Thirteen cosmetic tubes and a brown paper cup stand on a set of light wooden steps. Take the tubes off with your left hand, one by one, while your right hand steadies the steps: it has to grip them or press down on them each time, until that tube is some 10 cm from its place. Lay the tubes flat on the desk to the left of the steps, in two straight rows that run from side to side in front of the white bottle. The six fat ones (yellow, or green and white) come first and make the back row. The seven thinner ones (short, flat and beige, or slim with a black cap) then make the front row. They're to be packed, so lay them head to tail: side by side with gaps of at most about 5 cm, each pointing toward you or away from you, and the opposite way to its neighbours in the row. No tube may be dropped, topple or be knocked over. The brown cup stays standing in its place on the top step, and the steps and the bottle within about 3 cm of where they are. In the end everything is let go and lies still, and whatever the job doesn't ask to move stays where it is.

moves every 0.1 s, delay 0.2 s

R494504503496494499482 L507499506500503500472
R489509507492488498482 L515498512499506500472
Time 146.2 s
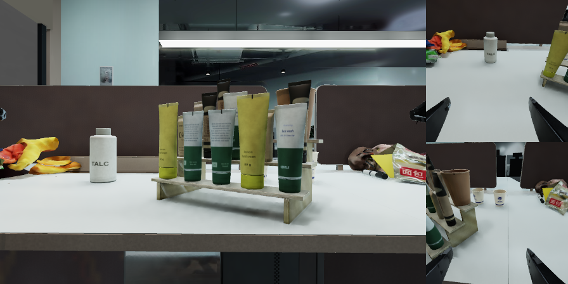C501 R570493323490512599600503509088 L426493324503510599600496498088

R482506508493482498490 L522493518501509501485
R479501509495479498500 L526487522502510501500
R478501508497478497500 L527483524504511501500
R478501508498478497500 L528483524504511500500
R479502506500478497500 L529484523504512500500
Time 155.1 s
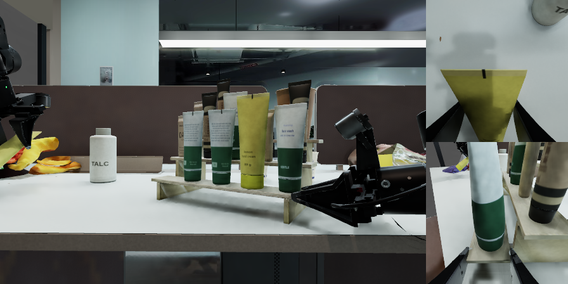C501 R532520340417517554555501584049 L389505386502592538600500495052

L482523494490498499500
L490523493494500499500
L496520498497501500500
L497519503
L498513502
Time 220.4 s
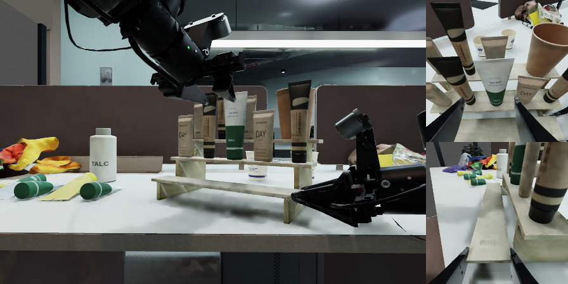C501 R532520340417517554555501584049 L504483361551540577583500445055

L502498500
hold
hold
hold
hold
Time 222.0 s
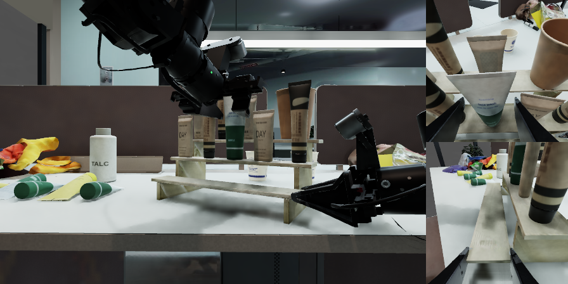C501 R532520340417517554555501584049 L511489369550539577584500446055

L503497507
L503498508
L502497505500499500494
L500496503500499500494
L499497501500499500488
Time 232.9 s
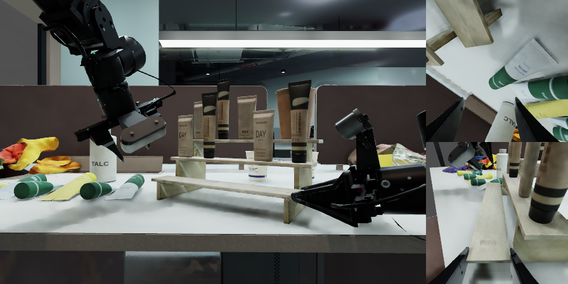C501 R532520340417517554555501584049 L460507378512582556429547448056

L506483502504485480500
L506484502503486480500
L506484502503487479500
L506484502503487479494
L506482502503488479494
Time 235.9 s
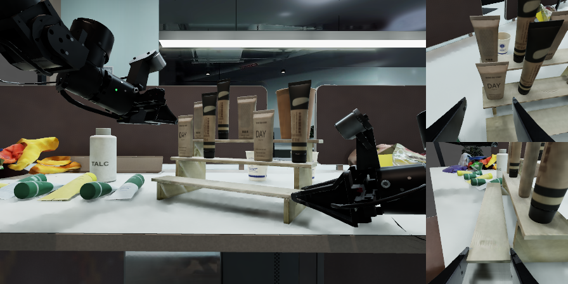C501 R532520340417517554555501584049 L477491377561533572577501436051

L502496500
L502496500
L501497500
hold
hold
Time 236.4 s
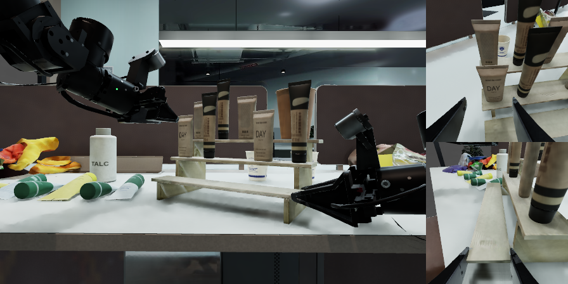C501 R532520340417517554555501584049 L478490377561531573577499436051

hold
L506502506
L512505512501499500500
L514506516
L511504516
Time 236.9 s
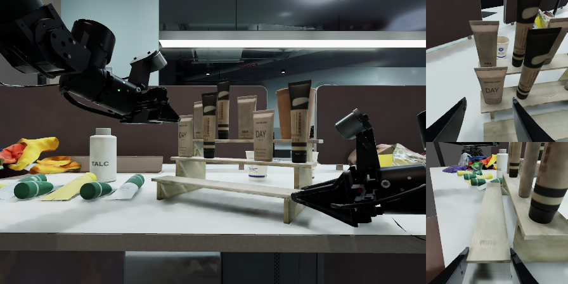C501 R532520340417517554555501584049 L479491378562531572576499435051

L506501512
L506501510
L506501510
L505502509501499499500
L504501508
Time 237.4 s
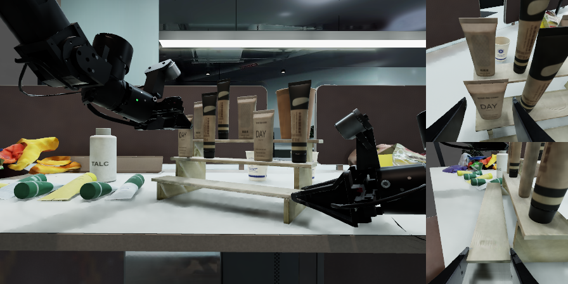C501 R532520340417517554555501584049 L484494384562530573576499435051

L502499506
L503498506
L503498508
L503499507
L501499505501499500494
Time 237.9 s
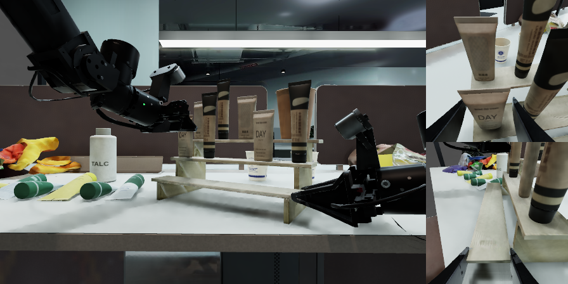C501 R532520340417517554555501584049 L487494386562529573576499435051

L500499503500499500494
L499498502500499500488
L499497502500499500488
L499498501500499501488
L499498501500499501488
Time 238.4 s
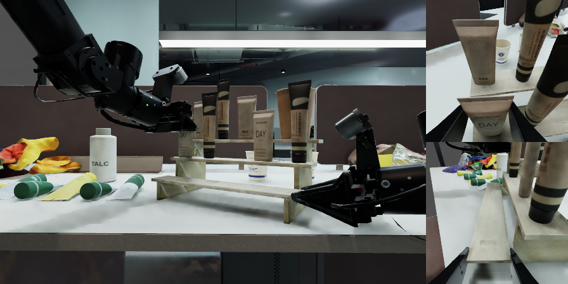C501 R532520340417517554555501584049 L487494387562529573576499435042

L499498501500499501488
L499498501500499500488
L499498501500499500494
L499498501501499500494
L499498501501499500494
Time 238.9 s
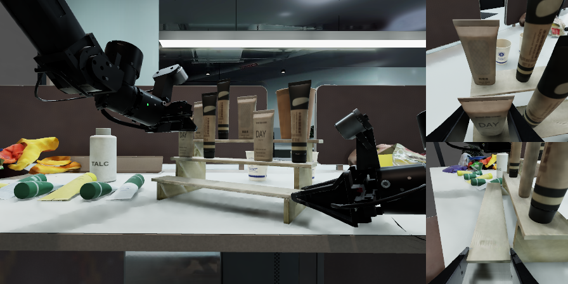C501 R532520340417517554555501584049 L487494388562529573577499436038

L500498500501500500504
hold
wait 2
L496492495
L492485491500500500500
L482484487496498503500
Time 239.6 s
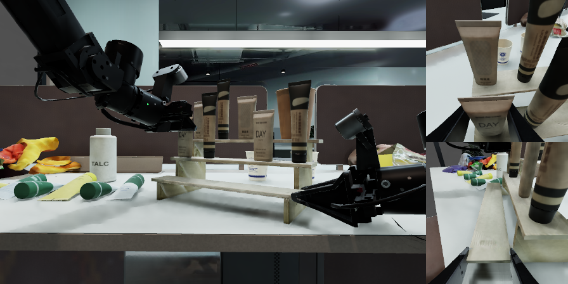C501 R532520340417517554555501584049 L487494387561529574577499436038

L474490483492496506500
L468501483488494509500
L465510485487494510500
L463516487486494510500
L463516488486493510500
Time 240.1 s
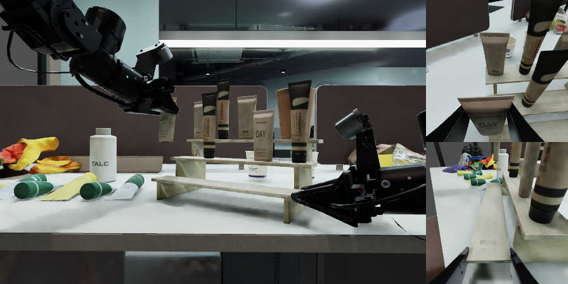C501 R532520340417517554555501584049 L477487381555539574581499441038

L464516488486493509500
L465514489486494509500
L464514490486494509500
L464515489486494508500
L464516488486494508500
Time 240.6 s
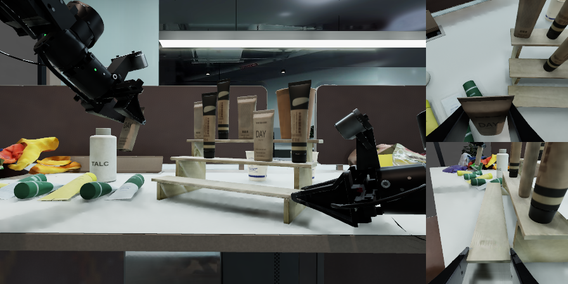C501 R532520340417517554555501584049 L460492375540561569587499450038

L464515487486494508500
L465514488486494507500
L465515488485494507500
L465517487484494506500
L464518486483494506500
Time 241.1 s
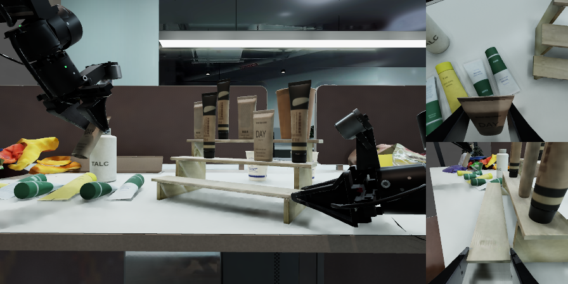C501 R532520340417517554555501584049 L443497371526577558592500460038

L464517486483494506500
L464517485484494506500
L465517484484495505500
L465516485483495505500
L466516485483494504500
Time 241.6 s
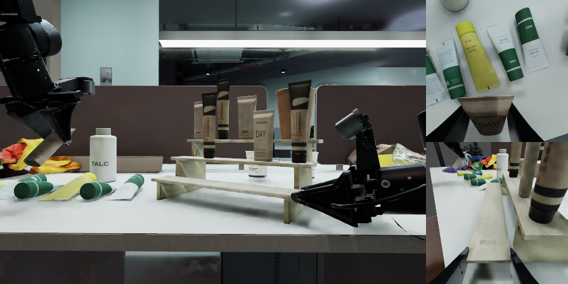C501 R532520340417517554555501584049 L426503366513590541595500470038

L466516483483494504500
L466516482482494503500
L465515483482494503500
L465515482482494503500
L466515481482495502500
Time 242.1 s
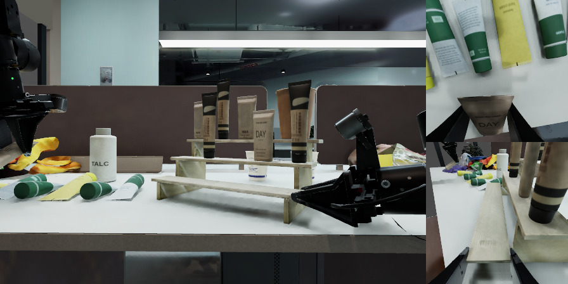C501 R532520340417517554555501584049 L409508361504598521598500480038

L467515481482495502500
L467515481481494501500
L467514481481494501500
L468513479481494500500
L470514480482495500500
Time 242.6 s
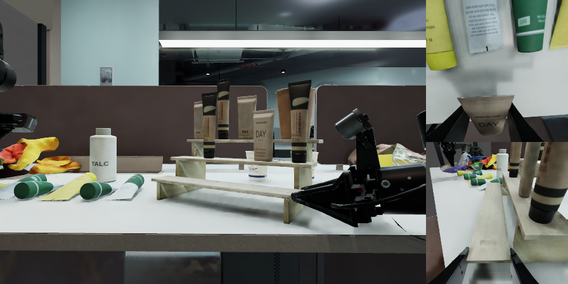C501 R532520340417517554555501584049 L392514357499600498600500490038

L474515481484496500500
L483512484487497499500
L489512487491498499500
L492512489493499499500
L493513490494500499500
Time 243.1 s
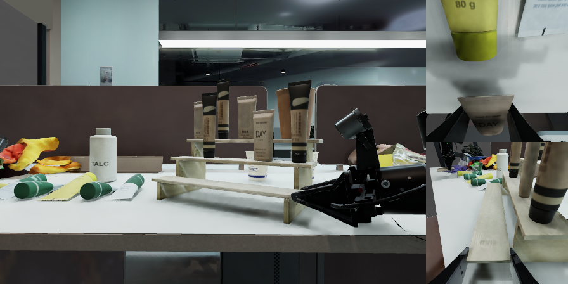C501 R532520340417517554555501584049 L379520353499598480600501498039

L493512492494500499500
L495509493495500499500
L497509492495500499500
L498508492496500499500
L498509492496500499500
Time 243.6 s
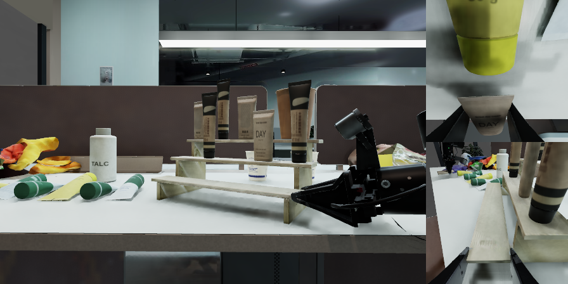C501 R532520340417517554555501584049 L376524352499597477600500499039

L498510492496500498500
L499509492496500498500
L500506492496500499500
L501504492496500499500
L501503492496500499500
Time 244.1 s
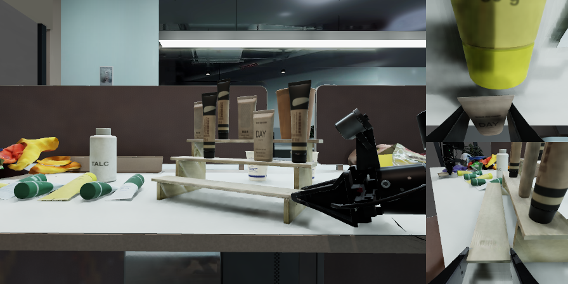C501 R532520340417517554555501584049 L375527352499597477600501499039

L502502492496500498500
L502502492495500498500
L502502492495500498500
L501501493497500499500
L500500496
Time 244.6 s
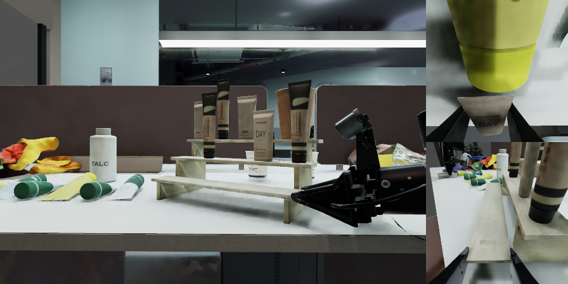C501 R532520340417517554555501584049 L375527351500597476600500499039

L500499498
hold
hold
L500498500500500500514
L500498500500500500511
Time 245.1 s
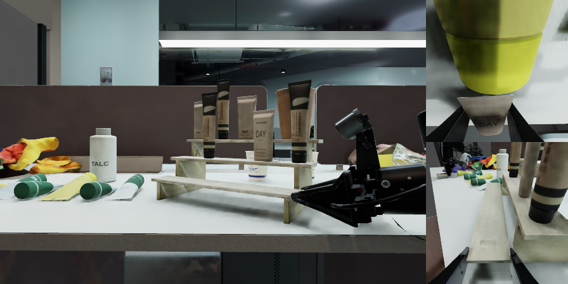C501 R532520340417517554555501584049 L375528350501596474600499499039

L500499500500500500506
hold
L501491500
L503482500
L510475501503501500500
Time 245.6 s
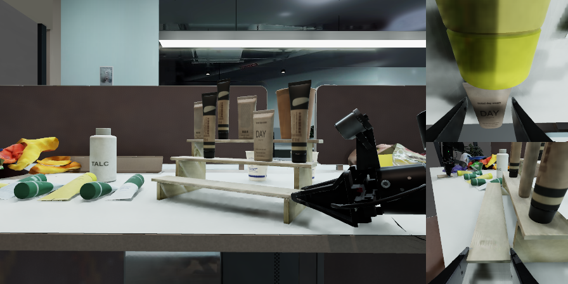C501 R532520340417517554555501584049 L375527350501596473600499499049

L518473502505502500500
L528479505508504499494
L534486506510504498494
L535490509513504498500
L534491510514503499500
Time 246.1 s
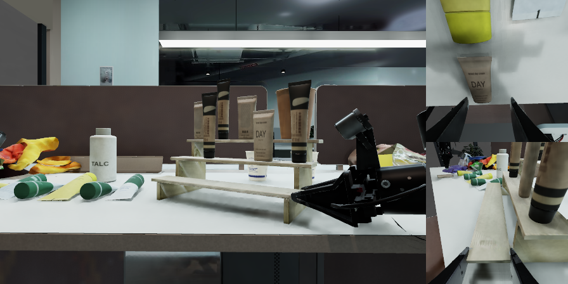C501 R532520340417517554555501584049 L382516350499598480600500495046

L534490511514503498500
L534490512514503498500
L535490511514504498500
L535490511513504497500
L535489511513504497500
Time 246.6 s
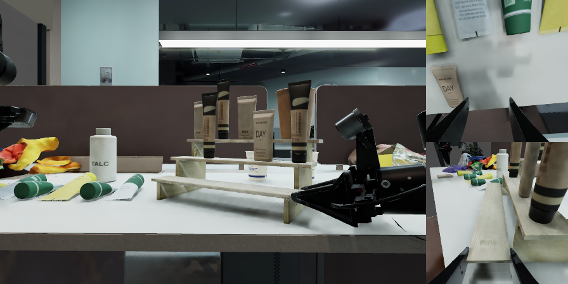C501 R532520340417517554555501584049 L399510352500600500599501487044

L535489511513503497500
L535489511514503496500
L535489511514503496500
L535489511514504496500
L536488512514504496500
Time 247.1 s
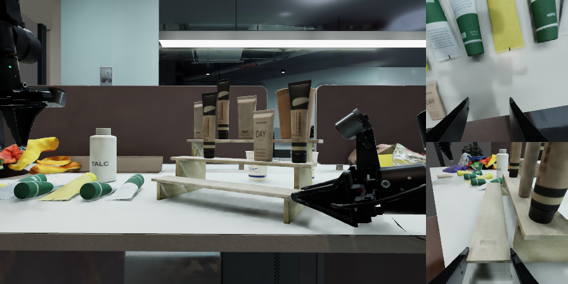C501 R532520340417517554555501584049 L414504355503598518598501480044

L536488512513504495500
L536488512513504495500
L536488511513504495500
L537487511514504494500
L537486511514504494500
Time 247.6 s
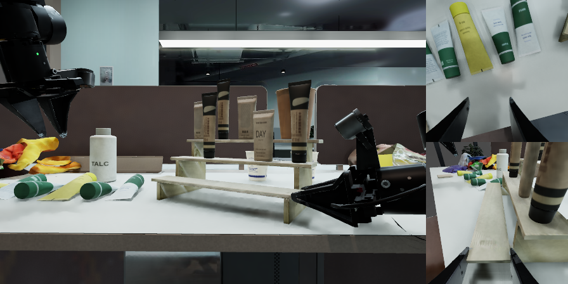C501 R532520340417517554555501584049 L431498358510592538596501472044

L537486512513504494500
L536486512513504494500
L535486511513503494500
L536485511514503494500
L536485511514504494500
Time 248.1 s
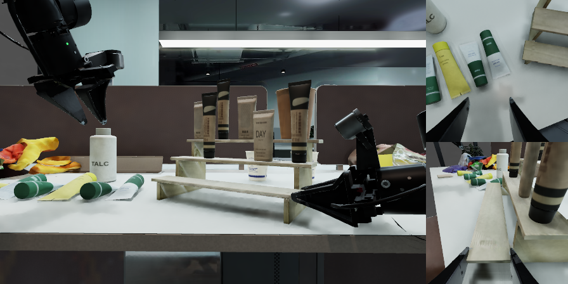C501 R532520340417517554555501584049 L448492361520582554593500464044

L536484512514504494500
L536484512514504493500
L536484511514504493500
L536484510513504493500
L537485510513504492500
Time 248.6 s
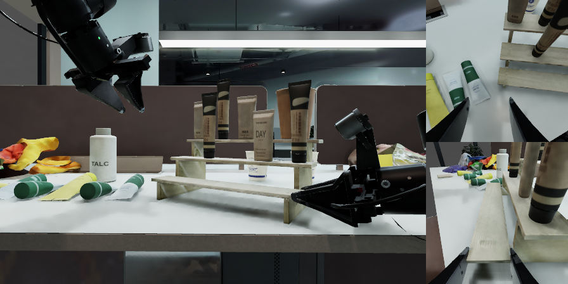C501 R532520340417517554555501584049 L465486364531568566590501457044

L537487510513504492500
L525492508509502494500
L522493508508502495500
L522495507508502495500
L525496506508502495500
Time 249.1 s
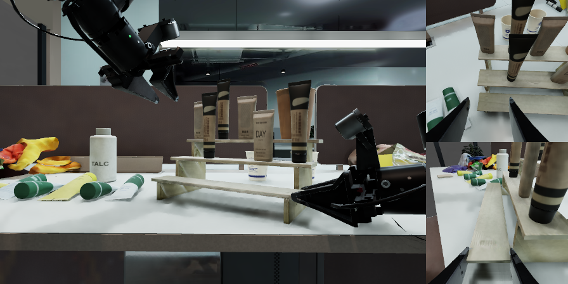C501 R532520340417517554555501584049 L479481366541554574587500451044

L518496505506501495500
L514497505505501496500
L513499505505501496500
L513500503505501496500
L512499503504501497500
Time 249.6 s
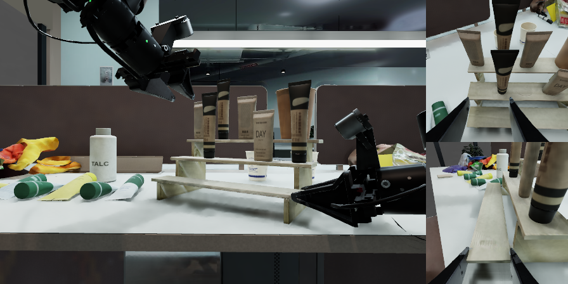C501 R532520340417517554555501584049 L487481367545546576586500449044

L511498504504501497500
L511499504504501497500
L511499503504501496500
L509499503503501497500
L507498503502501498500
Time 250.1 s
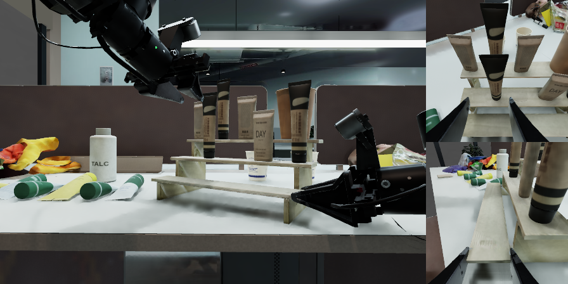C501 R532520340417517554555501584049 L491481367548542577585501447044

L505498503
L504498502
L504497502502500498500
L504497503502500498500
L503498502
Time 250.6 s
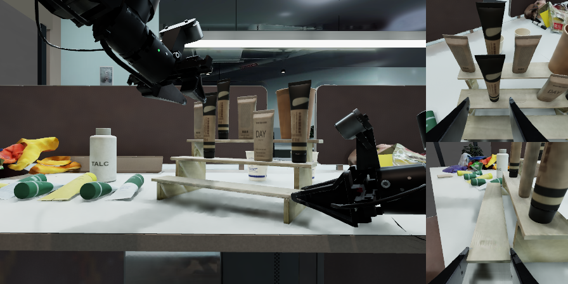C501 R532520340417517554555501584049 L492482368548541577585500447044

L501499501
hold
hold
hold
hold
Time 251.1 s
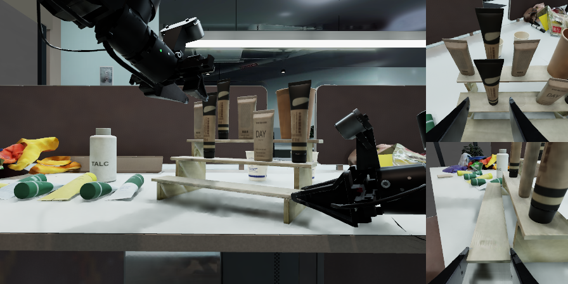C501 R532520340417517554555501584049 L493481368549539578585500447044

hold
L504504507
L508508515500499500500
L510509519
L509507518
L506503512501498499500
L504502511
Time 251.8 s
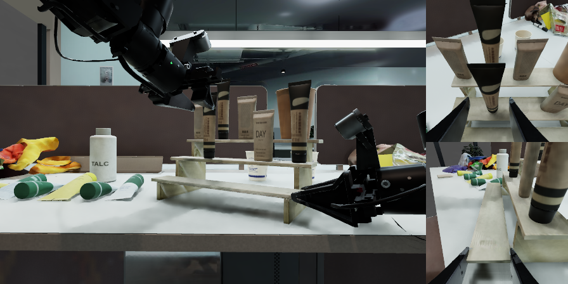C501 R532520340417517554555501584049 L496485373549539578585500447044

L504501511
L505503509
L503502508
L502500505
L502498506
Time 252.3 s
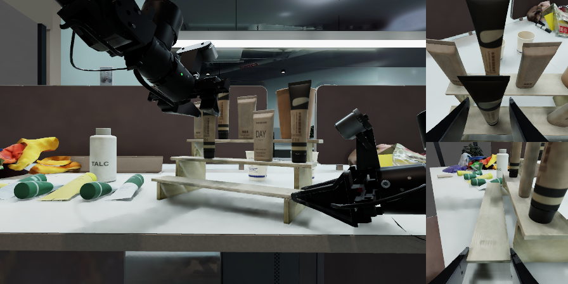C501 R532520340417517554555501584049 L499487378548539579586500448044

L503498507
L503499507
L501499504500500501494
L499498502500500501494
L498499501500500501488
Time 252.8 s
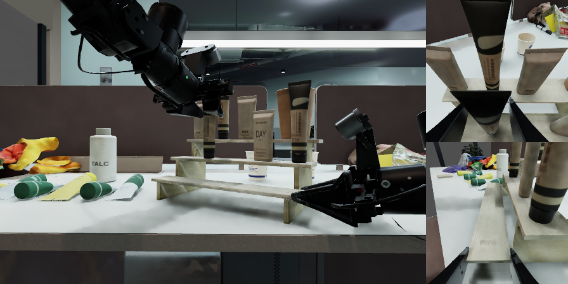C501 R532520340417517554555501584049 L500487380548538579586499448043

L498499501500500500488
L498499501500500500488
L498499501500500501488
L499499500500500501494
L500499500500500500494
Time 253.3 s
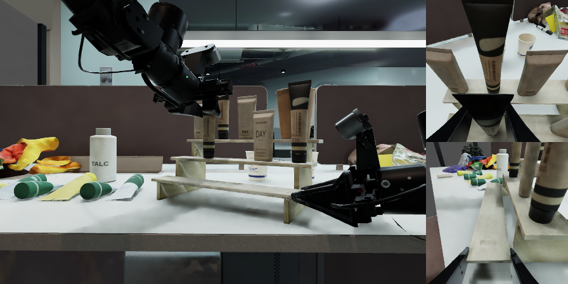C501 R532520340417517554555501584049 L500487381548538579586499448034

L500499500500500500494
L496492495499499499504
L493485489
L487484482495495494500
L482489478490492490500
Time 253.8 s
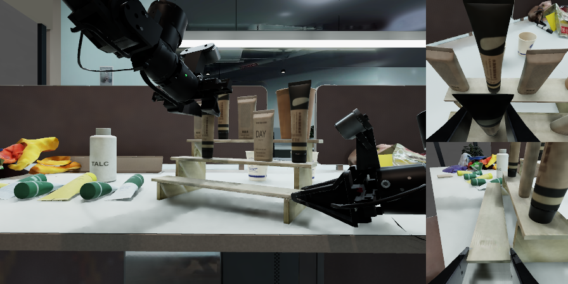C501 R532520340417517554555501584049 L499486380547539579586500448034

L481496477487489487500
L481499478486488486500
L481500479486487486500
L482500479487488486500
L482501479487487486500
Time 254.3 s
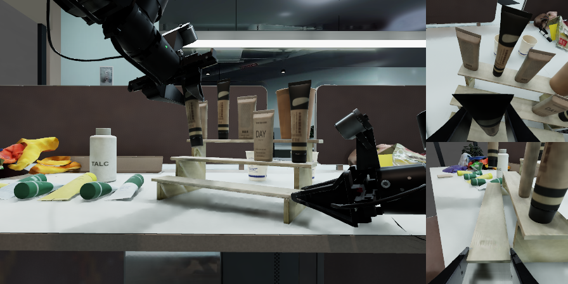C501 R532520340417517554555501584049 L491481370543545578590478463034

L481501479487487486500
L481501479487486486500
L481501480487486486500
L481502480488485487500
L480502480488485487500
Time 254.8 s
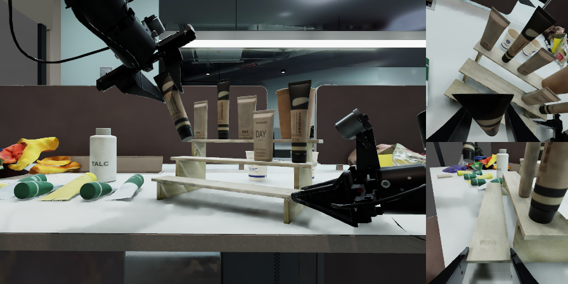C501 R532520340417517554555501584049 L482481360538551577588454487034

L481502479488485487500
L481502479488485487500
L480504481488484487500
L479505482488484487500
L479506483488484487500
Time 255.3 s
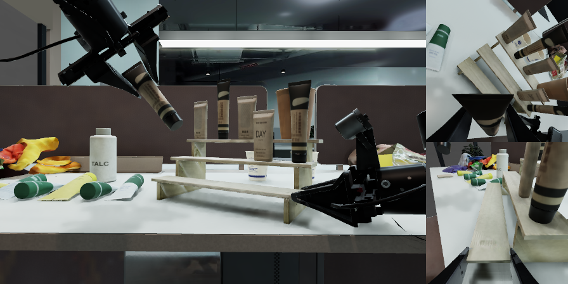C501 R532520340417517554555501584049 L473480350532558575576437516034

L479506484489484487500
L479507486489484488500
L480508487489484488500
L480510489489484487500
L479511490489484487500
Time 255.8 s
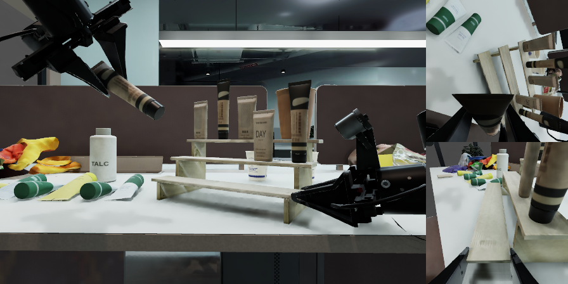C501 R532520340417517554555501584049 L463481343525564572555429544034

L479512492490484488500
L479513494490484488500
L479514496490483488500
L478514497490483488500
L478515498491483488500
